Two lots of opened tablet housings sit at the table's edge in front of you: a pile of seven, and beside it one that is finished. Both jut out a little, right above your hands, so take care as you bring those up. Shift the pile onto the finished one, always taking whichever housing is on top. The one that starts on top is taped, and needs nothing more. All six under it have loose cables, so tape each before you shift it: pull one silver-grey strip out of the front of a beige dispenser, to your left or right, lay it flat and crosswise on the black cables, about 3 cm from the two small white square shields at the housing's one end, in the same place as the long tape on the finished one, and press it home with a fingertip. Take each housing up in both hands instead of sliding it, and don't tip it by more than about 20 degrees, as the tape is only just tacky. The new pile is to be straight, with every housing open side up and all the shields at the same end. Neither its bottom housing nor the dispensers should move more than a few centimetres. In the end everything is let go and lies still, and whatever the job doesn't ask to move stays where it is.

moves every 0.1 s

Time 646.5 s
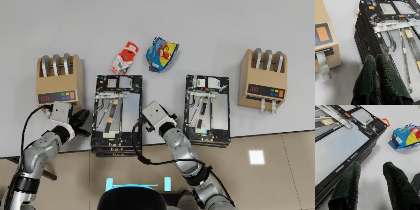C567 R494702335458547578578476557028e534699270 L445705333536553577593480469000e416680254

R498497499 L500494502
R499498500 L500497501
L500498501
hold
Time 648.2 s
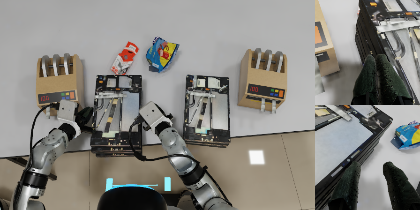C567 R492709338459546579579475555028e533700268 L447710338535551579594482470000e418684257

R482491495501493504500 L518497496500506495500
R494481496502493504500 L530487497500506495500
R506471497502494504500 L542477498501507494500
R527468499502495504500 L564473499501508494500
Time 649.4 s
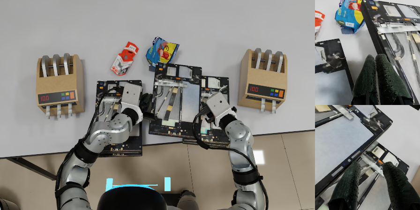C567 R541700341467548581583474549027e561693263 L497698344540550577591480465000e445690283

R547489505504496506500 L582500495500511498500
R547497505504496505500 L581506495500510498500
R546503506504496505500 L581512494501510497500
R534516506504496504500 L567522494501510497500
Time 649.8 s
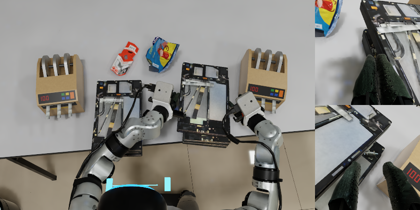C567 R562704342469548582585475547027e566689260 L518704346542551575590480463000e460689287

R523525505505496504500 L555529493502510497500
R508522504505496503500 L538524493503508498500
R502515504504496502500 L529517491504507498500
R491503503504497501500 L515505491503507498500
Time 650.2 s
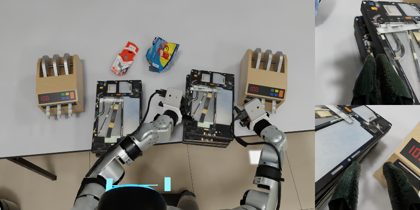C567 R568714342467546582585476547027e565690261 L523715347543552574590481462000e466690285

R485496502503498501500 L506497491503506498500
R487491502503498500500 L509491491503506497500
R494490503503499500500 L516489490503507497500
R498491503503499501500 L519489490502507497500
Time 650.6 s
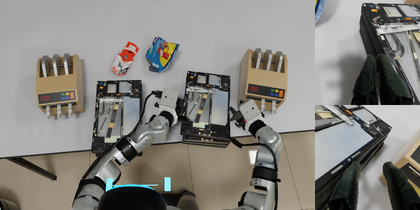C567 R565715342467546582584475548027e564691261 L520716348542552575590481462000e463692285

R498491502503499501500 L520489490502507497500
R498492502502499501500 L520490490502506497500
R498491502503499501500 L520490490502506497500
R497492502502498502500 L518490491502506497500
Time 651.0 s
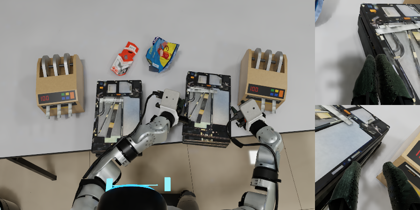C567 R566714342468546583585475547027e564691260 L521716347543551575590482461000e464692285

R495493502502497502500 L516491492501506497500
R493495502502497502500 L513493493501505497500
R492496502502497502500 L512494494501504497500
R492496502501497502500 L512495494500504497500
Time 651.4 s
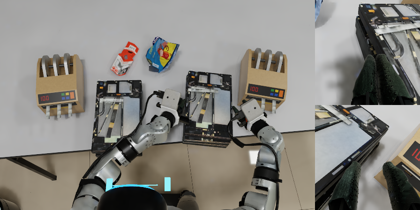C567 R567714343469545583585474546027e564691260 L522715347544550575590482460000e464691285

R492497501501498502500 L511496494500504498500
R492497501501498502500 L511496494500504498500
R492496502501497502500 L511496494500504498500
R492497502501497502500 L511496494500504498500
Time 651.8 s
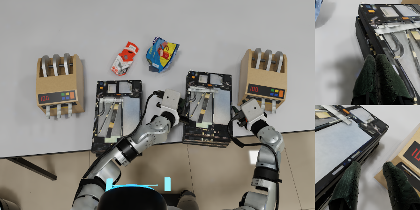C567 R567714343469545583585474546027e564691260 L522715347544550575590482459000e464691285

R492497501501497502500 L511496494500504498500
R492497501501497502500 L511496494500504498500
R492497501501497502500 L511496494500503498500
R492497501501497502500 L511496494500503498500
R492496502501497502500 L511496494500504498500
R491501502502496503500 L514500493500504498500
R490506502502496503500 L516503492500504498500
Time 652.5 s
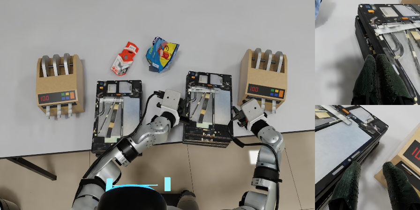C567 R567714343469545583585474546027e564691261 L522715347544550574590482459000e464692284

R490509503502496503500 L515507492501504498500
R490509503501496502500 L514508492501504497500
R491509501500496501500 L513508492500504498500
R492508500500496501500 L511508492499504499500
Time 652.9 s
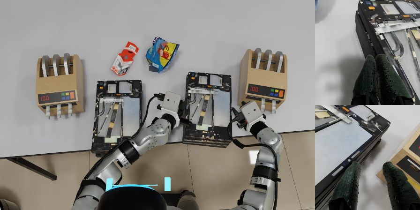C567 R567718343468544584585475546027e563691262 L522719347544550575590482460000e464693284

R493505501500497501500 L507505495499502499500
R495503502499498500500 L503504498499501500500
R498501503 L499503501499500500500
R502500503499499499500 L495503502500499501500
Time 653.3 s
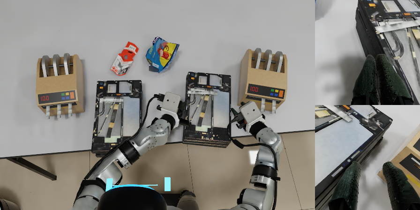C567 R567719343467545583584475548027e563691262 L522720347544550574590482459000e464693284

R506495497497499493500 L483493501498499502500
R511490492496499487500 L472484500496498504500
R518490489492499474500 L453476498492498507500
R525495488488500465500 L435474500490496511500
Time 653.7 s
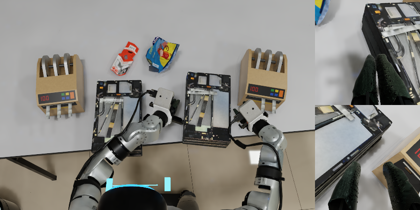C567 R568715341472555578576463554028e566688261 L513713346543555571590482459000e456691285

R529497490486502458500 L427473495490498511500
R530496492486503457500 L425476492491498509500
R532494492487505456500 L424480488494500507500
R533491491488505456500 L423482487496500507500
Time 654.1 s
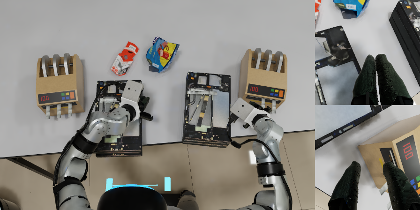C567 R575713339503573568549440563028e571682262 L488704343538565566591488459000e440684284

R532493489490506457500 L421485487498500507500e455485479
R532494487492506459500 L422489487499500508500e458483474
R530499492495506468500 L424492492499498509500
R529502499497505476500 L426494497499497511500
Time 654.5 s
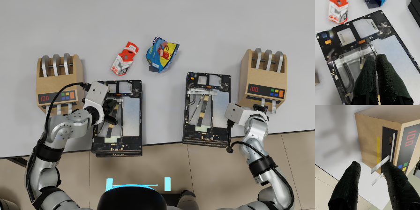C567 R581713336534572560523432570028e571679264 L464699338536569563589495455000e426677277

R527506506499505486500 L443499499498496509500
R526509509501504492500 L453502502499495508500
R521504506502504495500 L470503503499494505500
R517499502502504497500 L476501505500493504500
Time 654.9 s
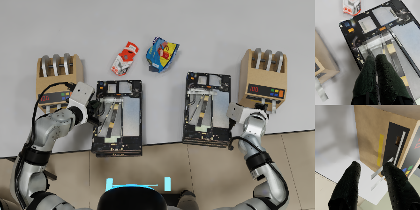C567 R585717339539571559518431570028e569680267 L455699338533571562589499454000e421673273

R513496500502504497500 L482500504500494502500
R512495500502503498500 L482501503500494503500
R512495499502504498500 L482501504500493503500
R512495499502504498500 L482500504501493503500
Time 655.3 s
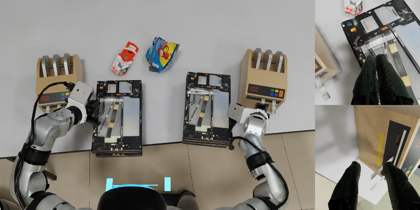C567 R585717339540570559518431570028e569680267 L453700338531572562590500456000e421673273

R511495499502503498500 L486500503500495502500
R507496500 L492500502
R504498500 L495500501
R502500499
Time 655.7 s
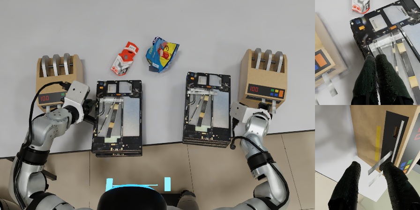C567 R587716339542569559519430569028e570680267 L450700339528572563591501459000e421673273

hold
hold
hold
hold
R500499500500500500472
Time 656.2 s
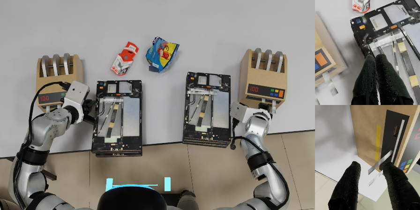C567 R588716339542569559519430569021e570680267 L450700338527572563591501459000e421673273

R500499500500500500472
R500500500500500500486
hold
hold
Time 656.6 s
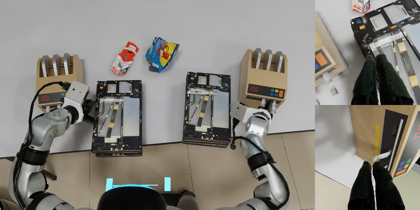C567 R588716339542569559519430569001e570680266 L450700338527572563591501459000e421672273

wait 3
R497500487
R495499474
R492496464
R491493463
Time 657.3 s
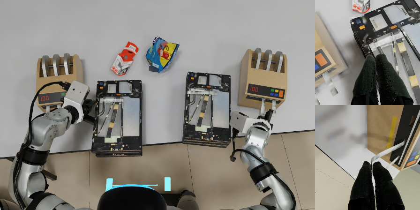C567 R586717329542570558518431570001e573679260 L450700338528572563591501459000e421672273

R487485477502498500500
R484479490503495500500
R473468506504487499500
R464463512504481499500
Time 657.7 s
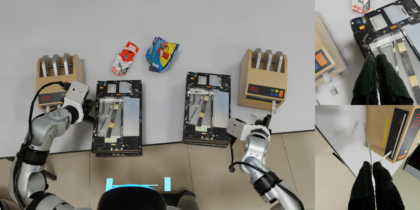C567 R581710325539568562514429569000e576676255 L450700338528572563591501459000e421672273

R455461517505477499500
R451464518504475501500
R448469518503474502500
R447472517502474502500
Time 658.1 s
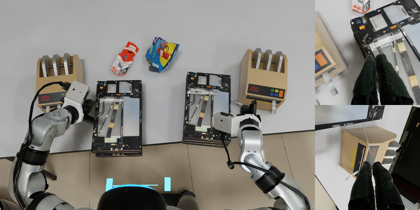C567 R563695333517562576491424564000e577671259 L450700338528572563591501459000e421672273

R445478516502473502500
R444482515501473502500
R442489514500473502500
R441494512499473503500
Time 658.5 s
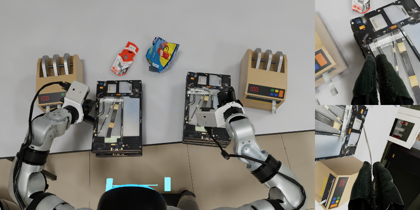C567 R543686339490558581472421554001e574670266 L450700338528572563591501459000e421672273

R440501510498474502500
R439503509498474502500
R437507507498474501500
R437510505498475501500
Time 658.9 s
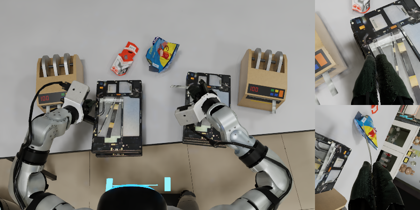C567 R521685343464558573458420542001e568671276 L450700338528572563591501459000e421672273

R437511503498476500500e472508527
R437511502499476499500
R438510502500477497500
R439511502501477496500
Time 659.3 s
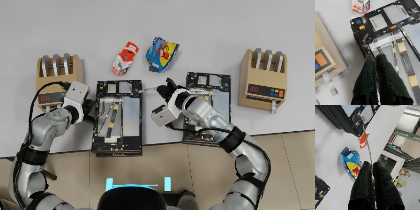C567 R498688344445558560447420529001e556672285 L450700338528572563591501459000e421672273

R438511501501478496500
R438511501502478495500
R442510501502479495500
R447510501502481495500
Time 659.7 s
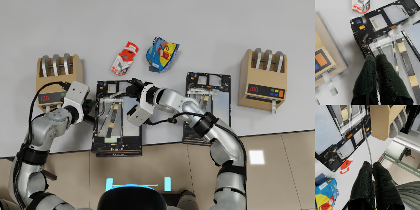C567 R475691344433559545438422510001e541669293 L450700338528572563591501459000e421672273

R462512501502486496500
R473513501501490496500
R492520501501495498500
R503526500500497499500
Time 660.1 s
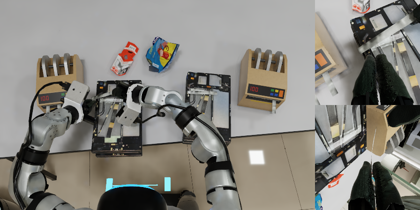C567 R467697345431561539435424502000e530666294 L450700338528572563591501459000e421672273

R512529499
R511529498
R510525497
R509520498
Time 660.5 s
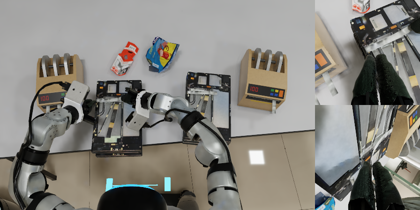C567 R472707345431561538434425502001e532670293 L450700338528572563591501459000e421672273

R504510498
R499503499
R497499499
R496499498
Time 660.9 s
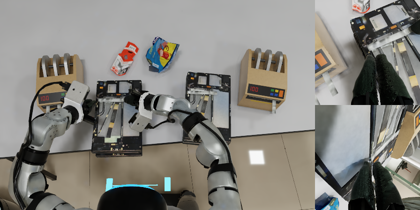C567 R474710345431561538434424502001e533671293 L450700338528572563591501459000e421672273

R496498498
R496498498
R496498498
R497498499
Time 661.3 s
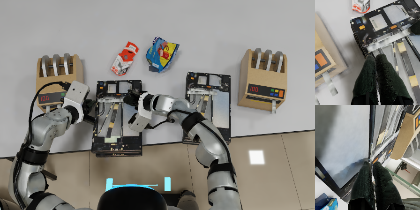C567 R473710344431561538434425501001e533671293 L450700338528572563591501459000e421672273

R498498499
R499499499
hold
hold
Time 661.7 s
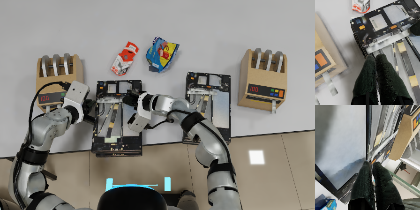C567 R473709344430561538434425500001e533671293 L450700338528572563591501459000e421672273

hold
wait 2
R500499501500500500529 L514508508
R500497500500500500529 L527516517
R501498500500500499519 L531523520
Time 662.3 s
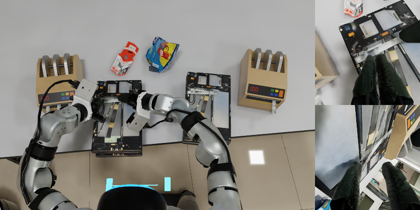C567 R471707344428559537436423499026e532670293 L458702342530572563590500457000e425675276

R504504500 L524525520
R504505501 L511521512
R504505501 L501516505
R504504501 L496513499
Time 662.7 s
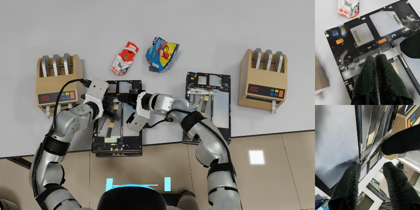C567 R471707344429559537436423499028e533670293 L462709345528572563591501459000e429679280

R504504500 L498513497499500501500
R511498500 L499512496498500501500
R520493501 L499514495496500502500
R518489498494507506500 L499516493495500502500
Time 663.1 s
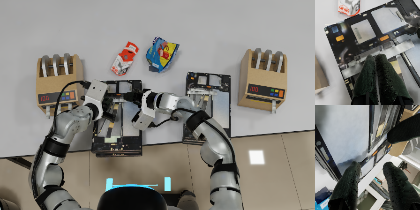C567 R477707345432562539433426502028e537671292 L461710345528572564591501459000e428679279

R509486494490512515500 L498519491494500503500
R504484493484519524500 L498520490494501503500
R503483494481524529500 L498522489493500503500
R504483495479527532500 L498522490493500503500
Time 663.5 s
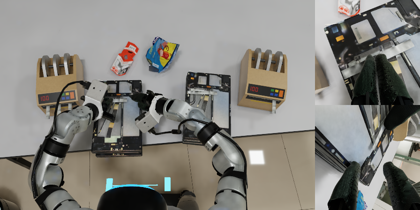C567 R482707342429554544457416534028e545679287 L461710345528572564591501459000e428679279

R505483497479528532500 L498521490493500503500
R507484498479528531500 L499521490493500503500
R508486498479529530500 L499521490493501503500
R510488497479530529500 L500514493496501502500
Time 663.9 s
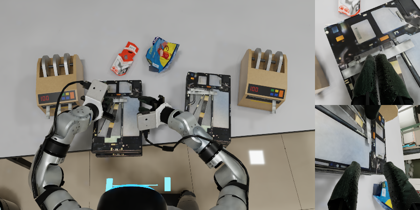C567 R485706340429545555503425566028e547689279 L461710345528572564591501459000e428679279

R513489496479530528500 L501507497498501501500
R515490495479531527500 L502502499499500500500
R516492493479532526500 L502497501500500500500
R516495492480530523500 L501492500
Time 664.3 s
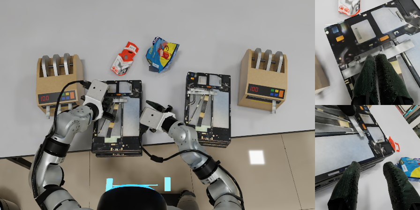C567 R490706337438542567550455574028e543697270 L461710345527572564591502459000e428679279

R516498493482527519500 L501489500
R511500495487520514500 L495489495502499496500
R507502496491515510500 L488492490504497493500
R503500498496508505500 L478495482508495488500
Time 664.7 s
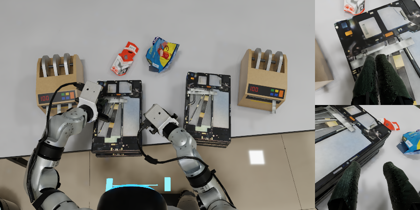C567 R493707335448545572572477566028e537701266 L457708342528570566593498463000e425679274

R501498499500504502500 L473494477512494483500
R500496499 L474491477513494483500
R499495499 L480486482514495484500
R498495499 L488487489512496488500
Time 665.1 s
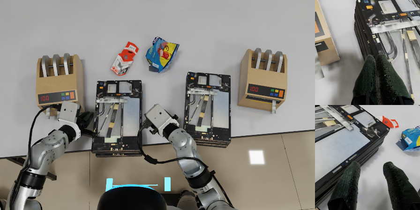C567 R494707335449545573573478565028e536701265 L446710333533558574594484471000e417682257

R498496499 L492491494510497492500
R498498499 L498492499507499496500
R498498500 L499496500503500499500
hold
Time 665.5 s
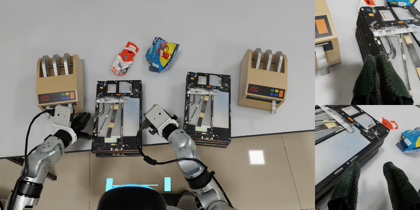C567 R493707335449544574573478564028e536701265 L445708332534551579594481471000e416683252

hold
hold
hold
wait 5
R501508505497503498500 L500509506
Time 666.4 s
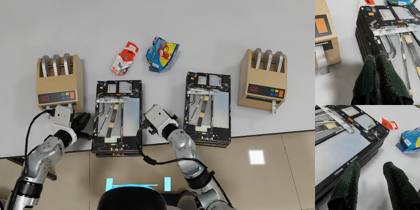C567 R493707335449544574573478564028e536701265 L445708332534551579594481471000e416683252

R501516510494506496500 L500517512
R502523510493506496500 L499522511
R504526507494506496500 L500524507
R501517504497504498500 L503515503
